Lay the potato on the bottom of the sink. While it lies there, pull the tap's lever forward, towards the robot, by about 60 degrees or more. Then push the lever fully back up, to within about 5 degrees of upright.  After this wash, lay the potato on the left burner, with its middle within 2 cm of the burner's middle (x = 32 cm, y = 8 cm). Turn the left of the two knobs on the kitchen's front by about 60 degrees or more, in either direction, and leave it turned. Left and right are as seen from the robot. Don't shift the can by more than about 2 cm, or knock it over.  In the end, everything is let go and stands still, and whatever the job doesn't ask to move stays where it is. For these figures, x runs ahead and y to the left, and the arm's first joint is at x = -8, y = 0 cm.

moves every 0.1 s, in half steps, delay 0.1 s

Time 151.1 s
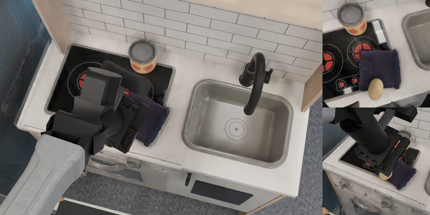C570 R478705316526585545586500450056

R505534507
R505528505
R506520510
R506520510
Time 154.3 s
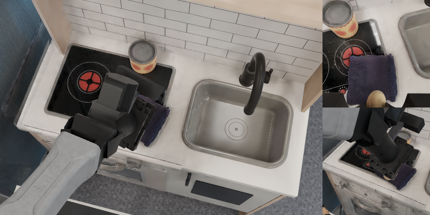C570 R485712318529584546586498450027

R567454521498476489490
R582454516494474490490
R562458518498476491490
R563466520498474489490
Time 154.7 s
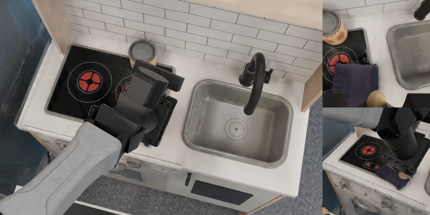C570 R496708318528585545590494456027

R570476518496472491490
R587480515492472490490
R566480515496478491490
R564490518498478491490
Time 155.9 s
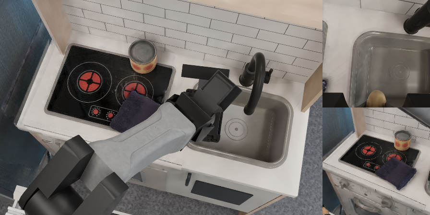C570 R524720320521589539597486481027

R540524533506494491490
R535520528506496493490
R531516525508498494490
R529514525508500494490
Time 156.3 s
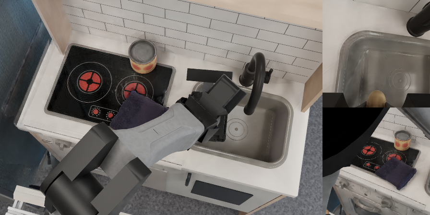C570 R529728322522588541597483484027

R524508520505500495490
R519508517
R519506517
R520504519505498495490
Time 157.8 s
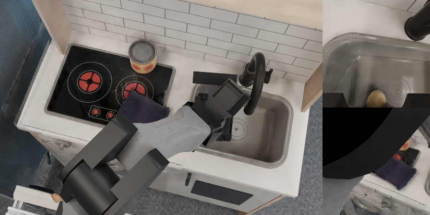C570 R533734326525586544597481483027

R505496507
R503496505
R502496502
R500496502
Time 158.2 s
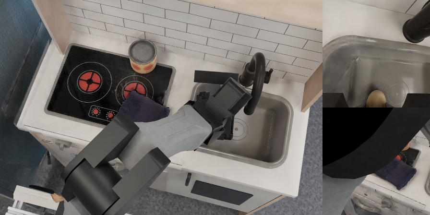C570 R534734326525586544597480483027

R500496502
R502496502
R502496502
R502496502
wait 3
R500498500500500500523
R500498500500500500522
R498498500500500500516
hold
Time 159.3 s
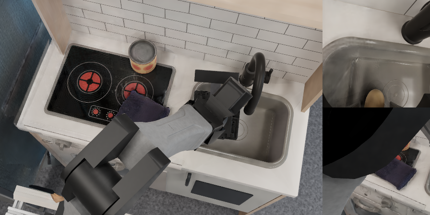C570 R534734327525586545597480483051

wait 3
R503484503503500497500
R507468506506500493500
R491446496503500495500
R474424486503500497500
R461394475502504498500
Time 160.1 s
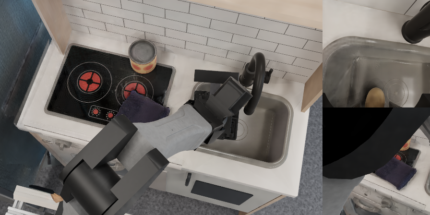C570 R533732326525586544597481483049

R451382464504508501500
R464398461507524506500
R479416465512536511500
R501440469512542521505
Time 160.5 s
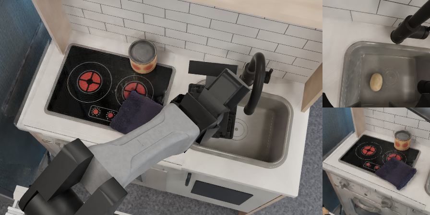C570 R528714321526586545596483478049

R520442474512544527505
R542440487516542530505
R548450496518536537500
R546476498515528544500
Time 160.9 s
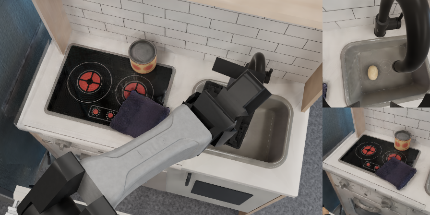C570 R531703316523587543590498457054

R542492497514524548500
R543490501516524547500
R544484506519524545500
R548480507521528542505
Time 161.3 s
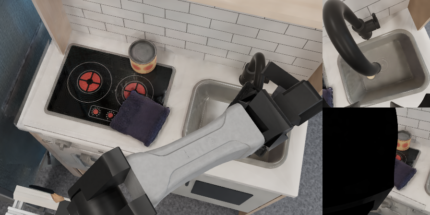C570 R539700314506589545580522445054

R550480507522530540505
R548484507523534536500
R548486507523538534500
R541488509524542532500
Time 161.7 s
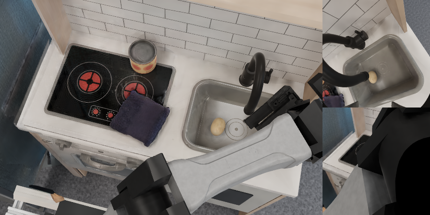C570 R548696313498585553564542436058

R538488513522544531500
R529494525522546531500
R525500536522546531500
R513510552521548533500
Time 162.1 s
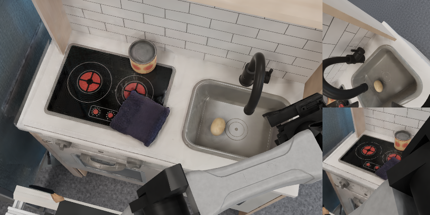C570 R556692315502578563545556430058

R498524557520548539500
R483528566517550543500
R478506571518548537500
R470482561514536528500
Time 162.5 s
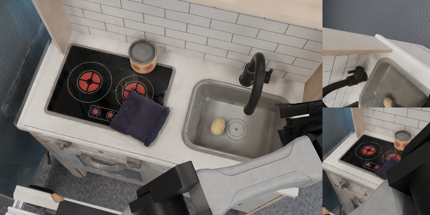C570 R561700323509571570519567429058

R469470557513532523500
R479472549511530517500
R483482541509528516500
R482490527505520515500
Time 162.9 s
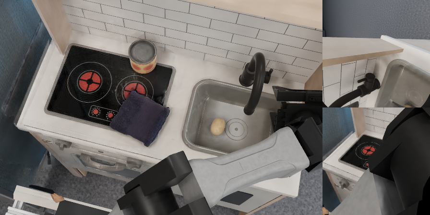C570 R559700333513566574502574433058

R483494521501518513500
R487492520502518509500
R489492520501516504500
R486488517501514504500
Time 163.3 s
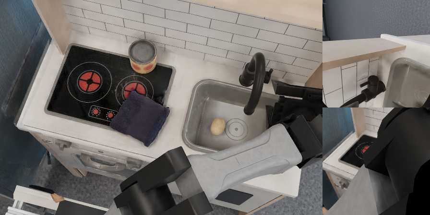C570 R558701337515565574492576435058

R488486516501512504500
R488486516502512502500
R489486512500510502500
R488488510498510502500
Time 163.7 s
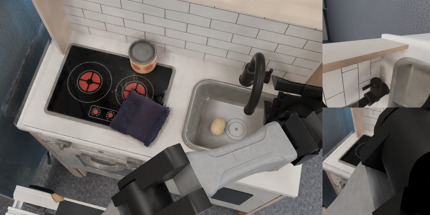C570 R558701339517564575487577437058

R489488512500510500500
R490488508498508500500
R487486503498506500500
R487486501
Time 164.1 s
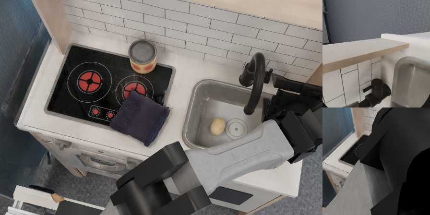C570 R558702341518564575485577438058

R487486501
R489484502
R489484502
R491484502
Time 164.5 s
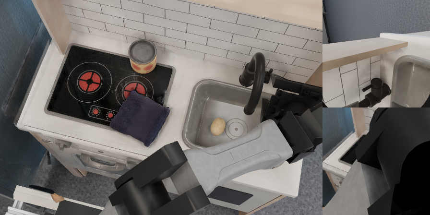C570 R558701340519565574484576438058

R496492501
hold
R500506498
R498506500
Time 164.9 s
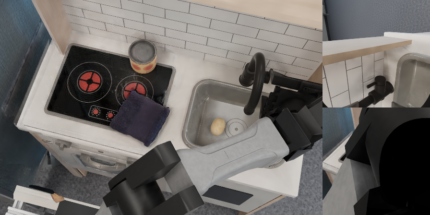C570 R557699341520564574485577438058

hold
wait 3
R502504517
R505506532
R509514543
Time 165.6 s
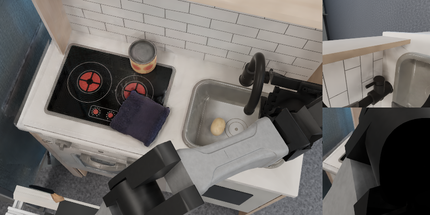C570 R556700341520565573484576437058

R516520549
R519542541
R517562533497502505500
R516566522496502507500
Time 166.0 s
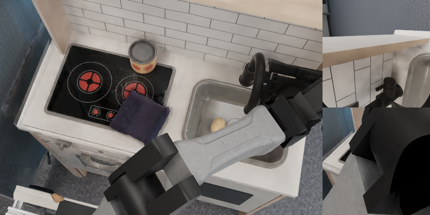C570 R557699348521563575487578438058

R513562517497502505500
R511544513
R508534510
R507534506497500505500
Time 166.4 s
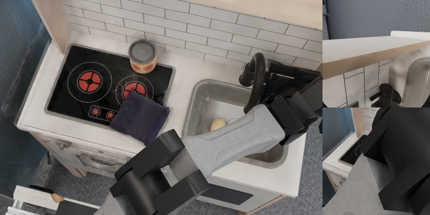C570 R558703350522563574486577438058

R507534504497500505500
R507534504
R507534504
R506532491
R505520479
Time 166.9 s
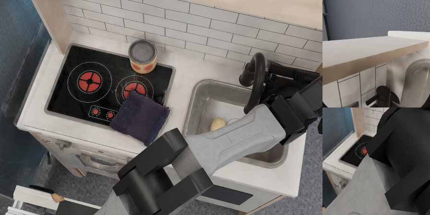C570 R558706350521564574485576437058

R502510466
R495512458
R491516449500498500484
R489510446500498500484
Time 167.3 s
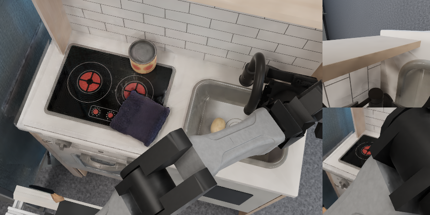C570 R557709349519564574484577438055

R487524438492500500479
R488536436487500501493
R491518451490500498492
R497498467495500495507
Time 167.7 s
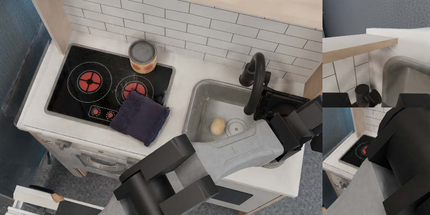C570 R555713343517566573482575437027

R499488475497500493500
R503480486502502492500
R505472497508502492500
R505474503508502492500
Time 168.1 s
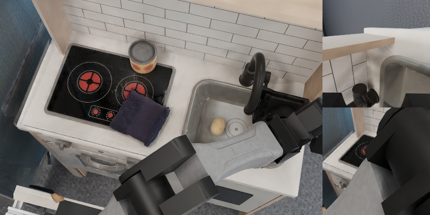C570 R555714343518565574483576437029

R503476505505502495500
R503480507
R506482508505502497500
R506482508
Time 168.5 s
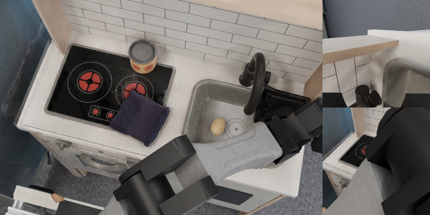C570 R556713344519563575484577439029

R505484507
R503484505
R503486505
R505486505
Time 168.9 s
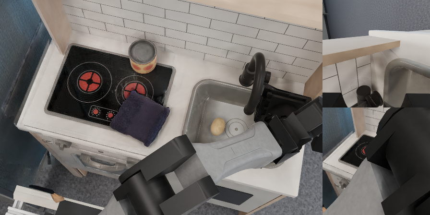C570 R556713344519563575483578439029

R503486503
R503488503
R503488503
R502488502
R502490502
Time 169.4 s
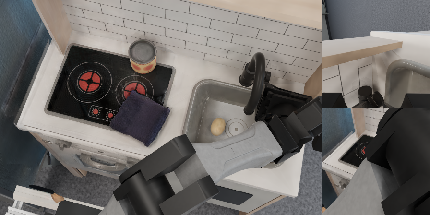C570 R557712344520562575484578440029

R500492500
R500492500
R500494500
R500494500
R500494500
R500494500
R500494500
R500494500
R500494500
R500494500
R500494500
R500494500
R500496500
R500496500
R500496500
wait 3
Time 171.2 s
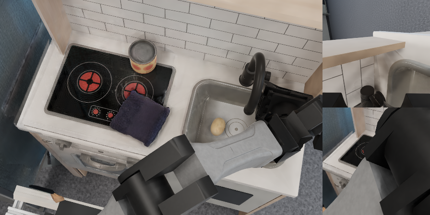C570 R557711345520562576485578440029

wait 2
R499490506507496497500
R497480512513492497500
R494468517519490496500
R493462521523488499500
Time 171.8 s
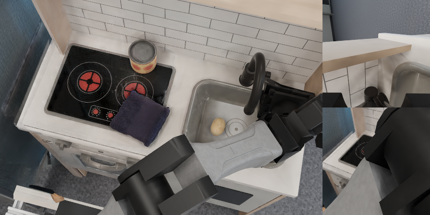C570 R558709346522559578488581442029

R492458527524490501500
R492460529522494503500
R493466529518498502500
R493472531516500503500
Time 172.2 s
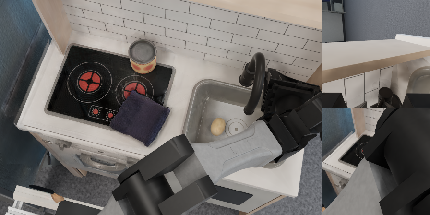C570 R559704350522549584492587451029

R489484520509500506500
R487492511505498507500
R488494510505498505500
R488494510505496505500
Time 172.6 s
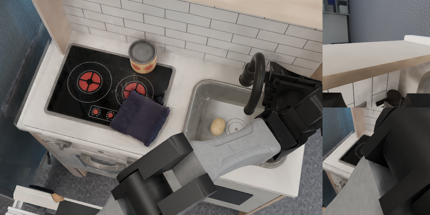C570 R560701351523546585491588454030

R488494510503496505500
R488494510503496505500
R488494510503496503500
R488494510503496503500
R488478510505492495500
R488460508505490485500
R486454479503490484500
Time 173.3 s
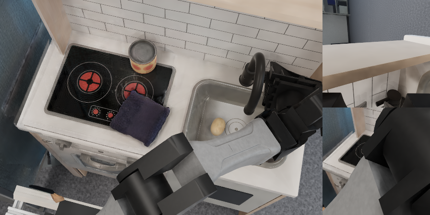C570 R560701351523547585491588454030

R485450449503490484500
R484456423495482487500
R489488403484478490500
R504518411481480492500
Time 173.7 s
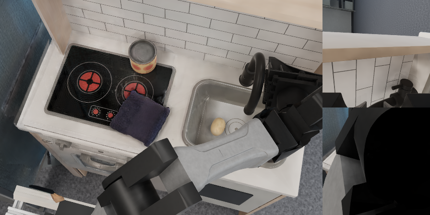C570 R556691347520545587498589454030

R514518419477474483500
R511506425472464477500
R515510423469458473500
R525532417468456470500
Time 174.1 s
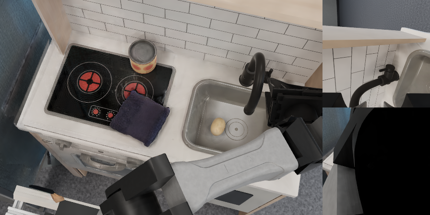C570 R554686334510557582504582442030

R522560419465456474500
R520572420465454474500
R513574431463454471500
R507572440466454470500
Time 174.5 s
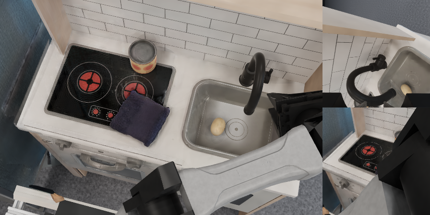C570 R552684324499568573524571434030

R496572454466454468505
R485574468468452470505
R468576478467452472506
R449572489467452474500
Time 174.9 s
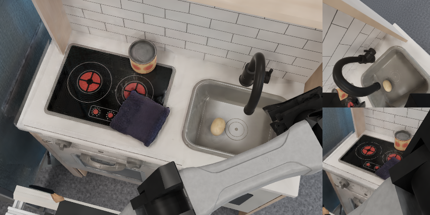C570 R551688318497577563549556434034

R445562488471456467500
R448546484474462459500
R450540475475468456500
R453544471475474456500
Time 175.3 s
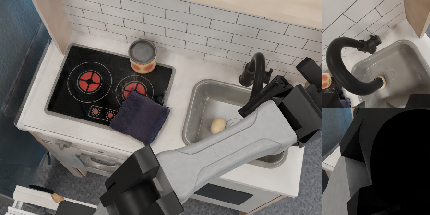C570 R542695321500584555572538442035

R452554469473478457506
R452562467472482459506
R452566467472480459505
R454566467470480459500
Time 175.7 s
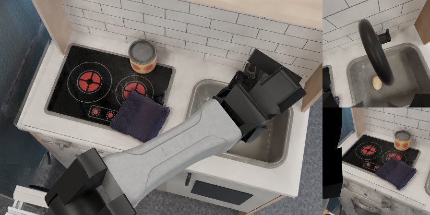C570 R534698322518584552585513450041

R459568472469472464500
R464572476468466470500
R480578481468462478506
R487582485466460486506
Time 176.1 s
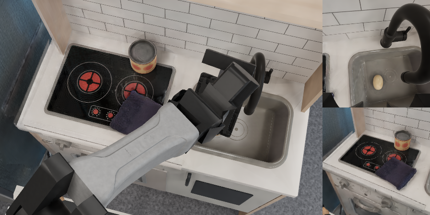C570 R527704323527583549593492463043

R501580488471468492500
R505588489476476497500
R503594484477484503500
R499588479478488505500
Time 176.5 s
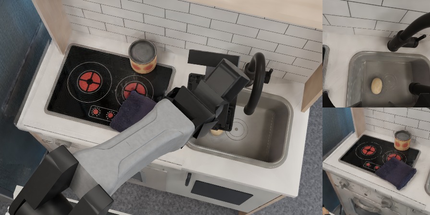C570 R528708325527583549596482477047

R495582478478492505500
R495578478480494506500
R495580476480494508500
R494580474482496508500
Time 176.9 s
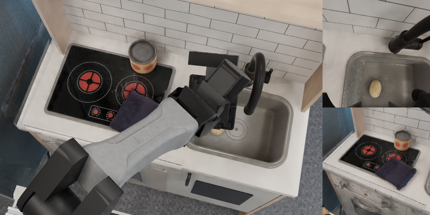C570 R529711326527583549596481480047

R495578474482496508500
R495576474482496508500
R494574472482496508500
R492568472482496508500
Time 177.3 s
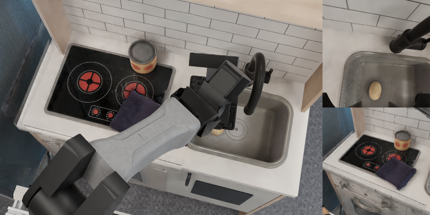C570 R530714327527583548596481480047

R492564472484498509500
R492562472484498509500
R490562471484498509500
R490562471482498508500
R492554474484498507500
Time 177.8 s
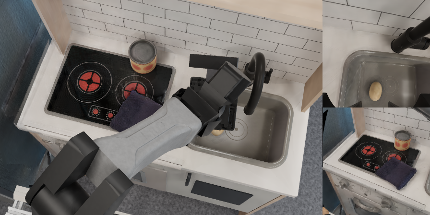C570 R530716326525584547596481482047

R496534481489500504500
R498512489
hold
hold
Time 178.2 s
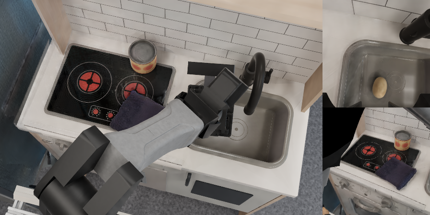C570 R529722324523587542597482483047

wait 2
R507518504
R512534509502500500500
R514534509
R513534507
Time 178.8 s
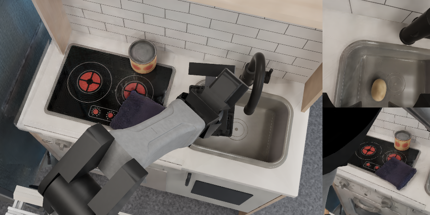C570 R530725325524587542597482483047

R515526507504500499500
R517524508
R514522503
R512522503
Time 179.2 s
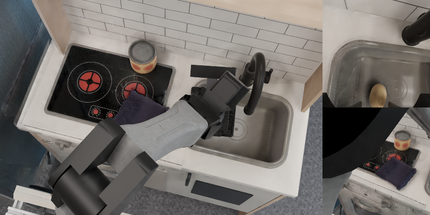C570 R531729326524587543597481484047

R510516502
R511514505504500499500
R513512507505500497500
R511516505
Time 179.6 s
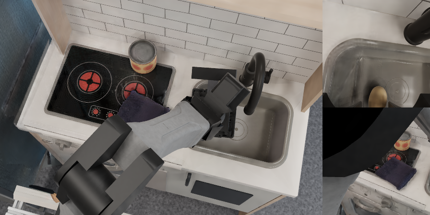C570 R533732327525587543597480484047

R508516500
R504512499
R506504499
R506502499
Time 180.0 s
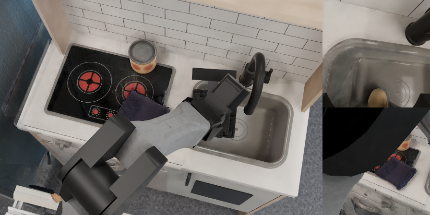C570 R533733327525587543597480484047

R506502501
R506502501
R504502501
hold
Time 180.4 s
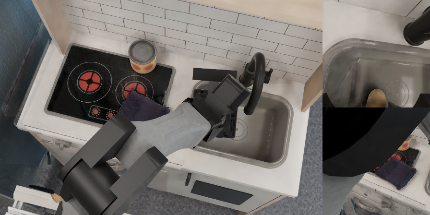C570 R533733327525586544597480483047

hold
hold
hold
R500500502502500500471
R500498502502500500471
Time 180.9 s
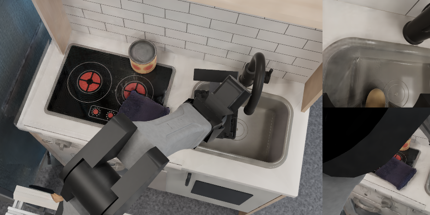C570 R534734327525586544597480483041

R500500500502500500484
R498500500502500500491
R498500500500500500491
R498500498500500500491
